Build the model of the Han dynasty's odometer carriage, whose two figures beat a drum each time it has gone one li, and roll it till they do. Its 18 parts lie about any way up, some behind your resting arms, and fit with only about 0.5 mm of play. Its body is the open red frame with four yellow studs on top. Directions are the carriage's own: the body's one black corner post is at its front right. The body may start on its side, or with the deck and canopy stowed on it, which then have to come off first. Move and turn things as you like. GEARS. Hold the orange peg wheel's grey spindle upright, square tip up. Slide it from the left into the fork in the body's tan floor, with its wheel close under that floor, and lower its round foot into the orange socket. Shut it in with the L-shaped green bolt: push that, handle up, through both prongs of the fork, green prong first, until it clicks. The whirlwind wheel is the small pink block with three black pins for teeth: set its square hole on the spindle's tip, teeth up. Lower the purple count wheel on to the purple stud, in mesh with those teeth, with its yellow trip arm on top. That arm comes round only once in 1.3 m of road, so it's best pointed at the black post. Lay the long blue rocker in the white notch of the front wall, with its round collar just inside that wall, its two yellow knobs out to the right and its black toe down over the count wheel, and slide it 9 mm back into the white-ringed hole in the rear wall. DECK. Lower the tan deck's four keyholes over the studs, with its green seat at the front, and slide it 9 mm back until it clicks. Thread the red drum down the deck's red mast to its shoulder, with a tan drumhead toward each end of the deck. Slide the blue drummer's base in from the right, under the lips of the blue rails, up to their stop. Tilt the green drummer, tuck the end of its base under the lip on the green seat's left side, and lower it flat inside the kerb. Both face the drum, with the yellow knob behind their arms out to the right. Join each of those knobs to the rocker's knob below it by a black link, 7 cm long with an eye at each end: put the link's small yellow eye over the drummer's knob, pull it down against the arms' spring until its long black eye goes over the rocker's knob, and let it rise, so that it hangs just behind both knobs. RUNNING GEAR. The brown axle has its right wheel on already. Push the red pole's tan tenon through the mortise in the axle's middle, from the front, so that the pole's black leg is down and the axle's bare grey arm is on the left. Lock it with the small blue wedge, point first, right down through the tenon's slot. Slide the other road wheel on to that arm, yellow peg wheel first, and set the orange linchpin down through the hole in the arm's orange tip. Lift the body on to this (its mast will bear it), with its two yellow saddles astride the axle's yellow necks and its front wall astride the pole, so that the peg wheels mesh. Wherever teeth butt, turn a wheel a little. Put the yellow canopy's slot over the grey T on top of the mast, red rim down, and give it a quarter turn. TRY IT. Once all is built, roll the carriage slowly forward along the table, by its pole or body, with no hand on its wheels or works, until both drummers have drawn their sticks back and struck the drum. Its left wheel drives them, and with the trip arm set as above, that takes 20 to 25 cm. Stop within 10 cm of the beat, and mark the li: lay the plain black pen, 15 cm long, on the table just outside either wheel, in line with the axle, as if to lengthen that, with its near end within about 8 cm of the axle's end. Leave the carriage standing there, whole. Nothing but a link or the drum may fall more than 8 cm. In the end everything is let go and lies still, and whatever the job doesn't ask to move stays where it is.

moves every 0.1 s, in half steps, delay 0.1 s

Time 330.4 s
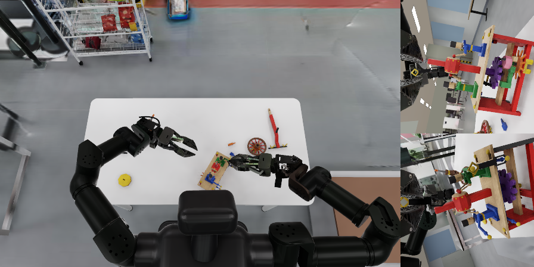C568 R525776329408533520470471409008e629714255 L491781341589519460538516591022e397725303

R504550441509510490493 L525500484517512499500
R503554440512510489493 L526500482515512498500
R503554440509508490493 L528500483513512498500
R499552446509510490493 L525500486511508499500
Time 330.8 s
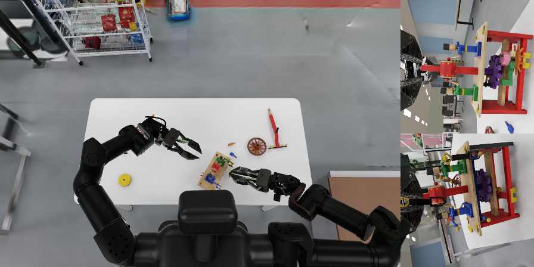C568 R525786319412538529462483409008e629710249 L495782338586524454546505589022e400725305

R497554447510510488493 L524502488508506500500
R492550448509508490493 L522500488506506500500
R497530468504504495493 L515500492
R490526476503504497493 L507498498
